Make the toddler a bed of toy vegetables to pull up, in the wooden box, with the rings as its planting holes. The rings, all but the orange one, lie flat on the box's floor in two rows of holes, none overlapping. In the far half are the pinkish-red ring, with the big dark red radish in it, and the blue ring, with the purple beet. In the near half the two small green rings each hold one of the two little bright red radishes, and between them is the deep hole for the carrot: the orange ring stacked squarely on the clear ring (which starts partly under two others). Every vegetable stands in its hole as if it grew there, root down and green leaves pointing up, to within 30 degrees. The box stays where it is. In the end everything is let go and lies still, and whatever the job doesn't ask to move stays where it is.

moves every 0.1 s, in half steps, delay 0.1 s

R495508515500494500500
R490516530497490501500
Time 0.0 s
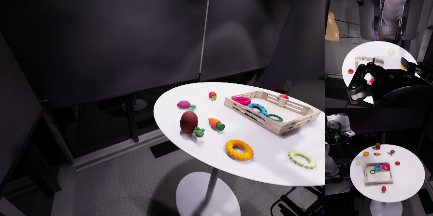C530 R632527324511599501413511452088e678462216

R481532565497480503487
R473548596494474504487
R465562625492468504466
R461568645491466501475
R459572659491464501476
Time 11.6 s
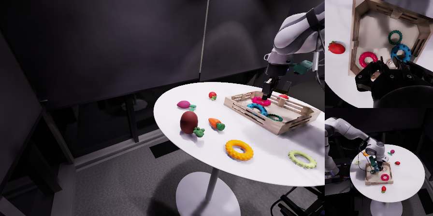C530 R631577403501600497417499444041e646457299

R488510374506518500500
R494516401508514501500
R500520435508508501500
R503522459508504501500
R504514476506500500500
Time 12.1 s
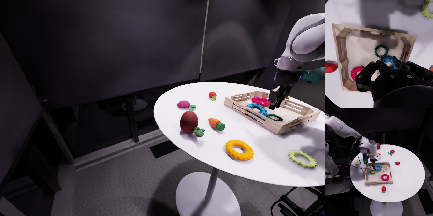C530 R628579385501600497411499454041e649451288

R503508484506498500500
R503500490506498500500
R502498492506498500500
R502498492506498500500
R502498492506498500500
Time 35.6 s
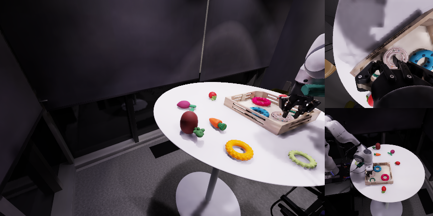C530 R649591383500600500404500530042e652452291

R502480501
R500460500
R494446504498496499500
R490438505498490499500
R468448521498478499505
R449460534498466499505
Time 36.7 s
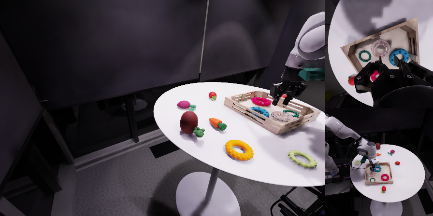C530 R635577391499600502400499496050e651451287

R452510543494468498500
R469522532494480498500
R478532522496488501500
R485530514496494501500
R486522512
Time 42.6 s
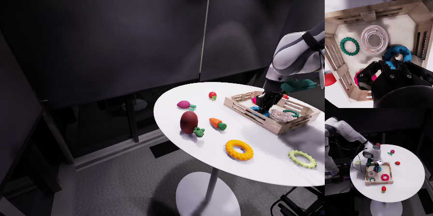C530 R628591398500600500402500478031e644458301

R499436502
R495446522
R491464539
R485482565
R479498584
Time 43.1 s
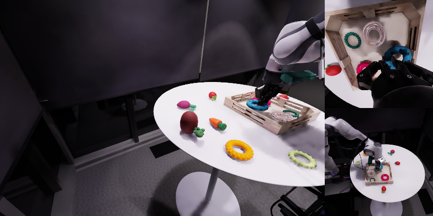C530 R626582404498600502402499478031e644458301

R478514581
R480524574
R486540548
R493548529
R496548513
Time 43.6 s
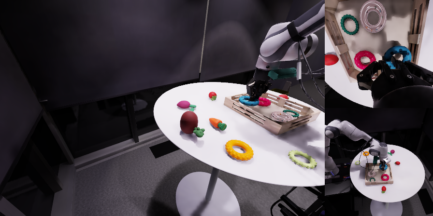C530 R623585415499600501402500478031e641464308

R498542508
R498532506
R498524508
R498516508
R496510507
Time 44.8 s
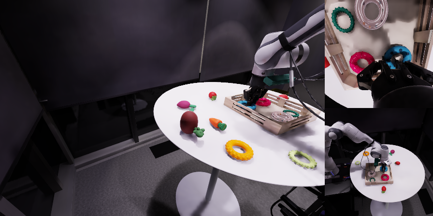C530 R623591416500600500402500478031e640468312

hold
hold
hold
hold
R501498498500500500514
R501500498500500500512
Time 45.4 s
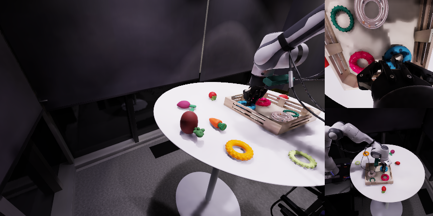C530 R623592416500600500402500478031e640468313

R501500498500500500512
R501500498500500500505
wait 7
R501478498
R501458498
R500438487500496500500
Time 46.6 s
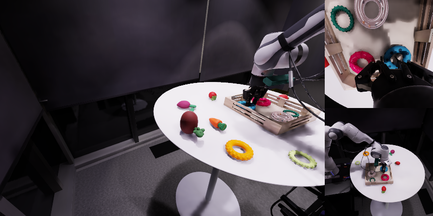C530 R622591416500600500402500478043e640467312

R500424475498492499500
R500408437496482499500
R499400405497476497500
R499406361497466495500
R499414327497462495500
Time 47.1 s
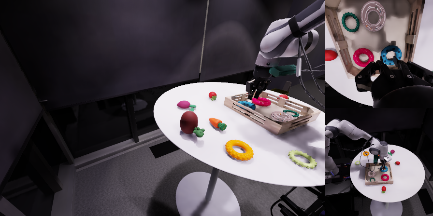C530 R621578413498600501405498470043e643461304

R499436302497458495500
R501454290497456495500
R502472286497454495500
R504484289499452497500
R504496293503452499500
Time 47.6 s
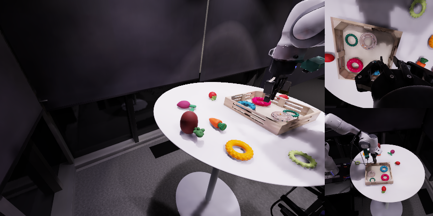C530 R618569382499600498415498447043e651449281

R504506299504454499500
R505518310506456500500
R504528318506456500500
R506538346506462500500
R506544372506468500500
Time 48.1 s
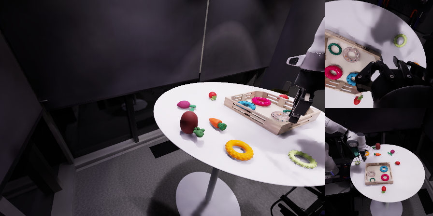C530 R616572349499600497434497425043e661446259

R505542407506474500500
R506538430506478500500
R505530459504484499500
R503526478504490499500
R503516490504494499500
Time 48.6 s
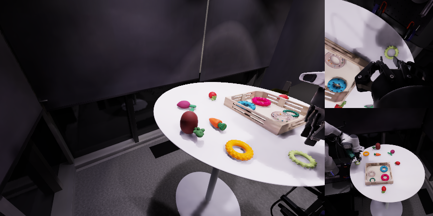C530 R617580334499600498444498417043e666447250

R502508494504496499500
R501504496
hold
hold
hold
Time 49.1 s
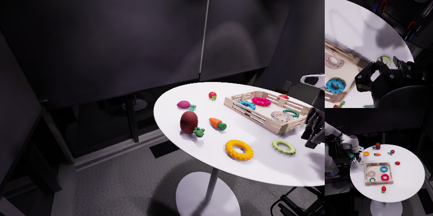C530 R617582333499600499445498416043e666447250

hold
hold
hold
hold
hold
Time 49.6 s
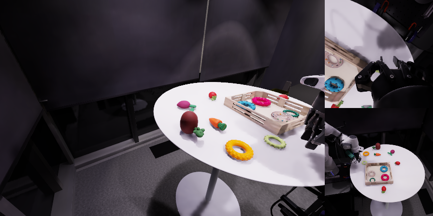C530 R617582333500600500447499415043e666447250

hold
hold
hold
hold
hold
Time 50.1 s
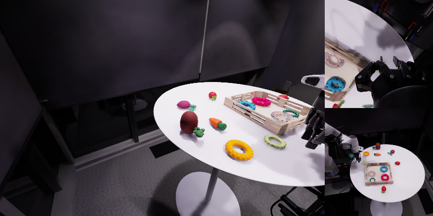C530 R617582333499600500446500416043e667447250

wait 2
R494500511498490499500
R491498520498482499500
R479494544498468499500
R469492568498456499500
R461492588499446497500
R457494600497440497500
R461500595497444495500
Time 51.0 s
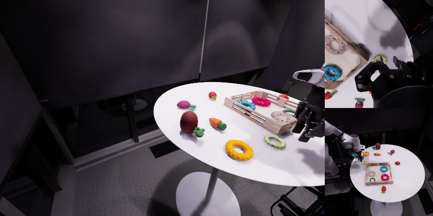C530 R613579340498600502465501406043e665447255

R464504585496450494500
R470510566493460496500
R475514551493466496500
R483522532492478498500
R487528519492486498500
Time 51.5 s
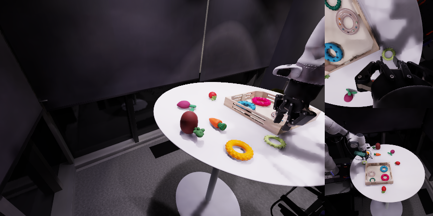C530 R608579352500600503492503400043e658446266

R490524511494492500500
R488516511494494500500
R488510511495496503500
R487506513497496503500
R488506511497496503500
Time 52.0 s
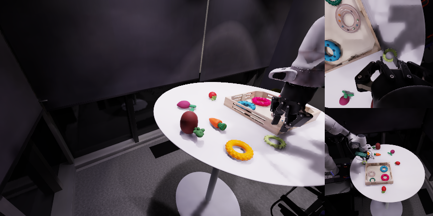C530 R608581352501600501494501400043e656446269

R488506511
R489508509
R493506508
R496506505
hold
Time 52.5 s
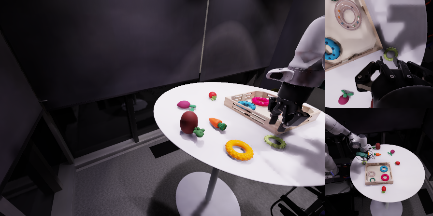C530 R607581354500600500496500400043e655447270

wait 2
R501496498
R501496498
R501496498
R501496498
R501496498
R501496496
R501498496
R501498496
R501500496
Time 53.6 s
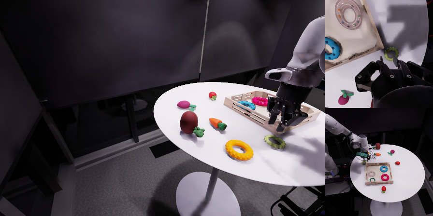C530 R607582354500600500496500400043e654447271

R501500496
R502500494
R502502494
R502502494
R501502496
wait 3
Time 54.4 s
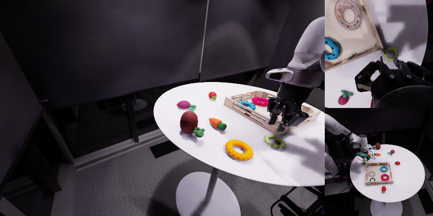C530 R607582354500600500496500400043e654447271

hold
R499520502
R499540502
R499554504
R498564506
R498558508
R498550508
R497540510
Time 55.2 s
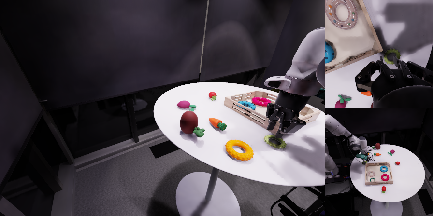C530 R607589353499600500495500400043e651447274

R497532510
R498524508500498500489
R498518508500498500489
R498514508500498500492
R496510507
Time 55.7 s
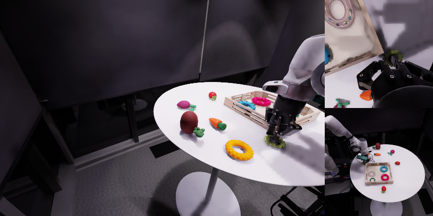C530 R607592353500600500495500400031e649448277

R496510507
R496510505
R498508506
R498504506
R496500505
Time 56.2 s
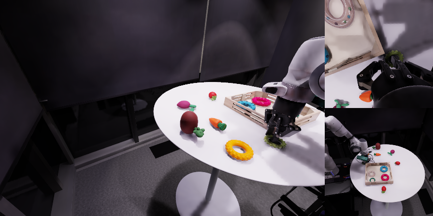C530 R607594353500600500496500400031e648449278

R496498505
R496496505500500500469
R497498501498500499469
R500498500498500499473
R501500498498500499482
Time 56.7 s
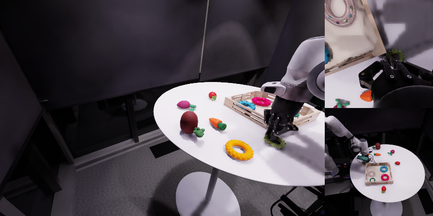C530 R606594355499600501496500400018e647449279

R501500496498500499482
R501500496498500499482
R501500496
R501500496
hold
hold
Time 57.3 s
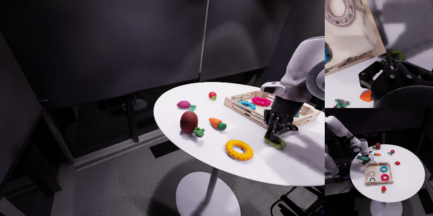C530 R607594354500600500496500400018e647449279

R501482498
R503466499
R504432506500504500490
R509404511502508501490
R522376530504516501490
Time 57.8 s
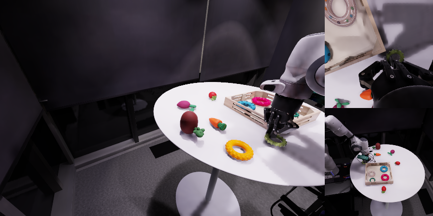C530 R606590354500600498496498400018e649448277

R538360546504526499490
R557378569505536497490
R571402586506544496490
R580452602504550495490
R585492614502554492490
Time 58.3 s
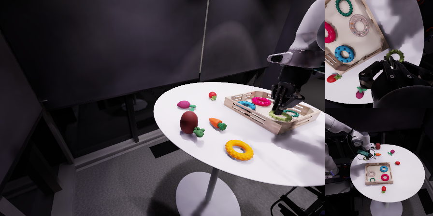C530 R611569364497600499479498402018e656447270

R579542608501550492490
R568580602501546492490
R549602581500538494490
R533610567501530496490
R520596549503522497490
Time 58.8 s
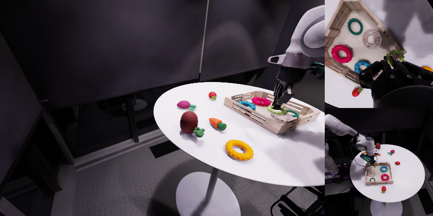C530 R623577379499600498454498411018e651449281

R513578538505516497490
R510556528505512497490
R510540522505510497490
R508526520506508500490
R507520517506506500490
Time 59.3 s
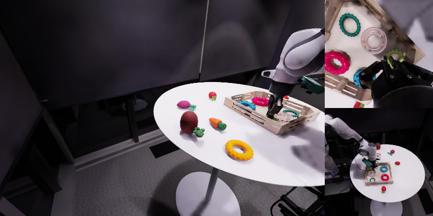C530 R624590383500600497449498414018e645453292

R506512515506506500490
R506506513506506500490
R506502513506504500490
R506500513506504500490
R506500513506504500490
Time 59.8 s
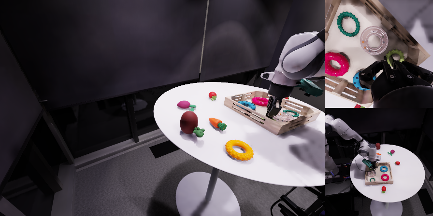C530 R624592383500600497448498414018e645454293

R506500513504504499490
R506502508
R505502504
R503502503
hold
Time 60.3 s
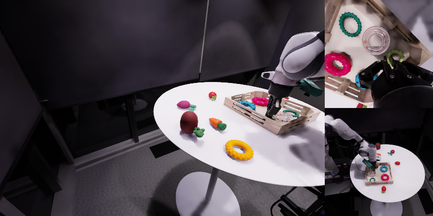C530 R625592385500600499447499415018e645454293

hold
hold
hold
hold
hold
hold
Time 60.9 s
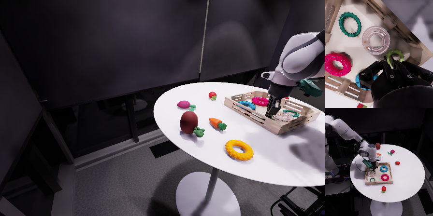C530 R625592385500600499447500416018e645454294

hold
hold
hold
R500500500500500500514
R500500500500500500513
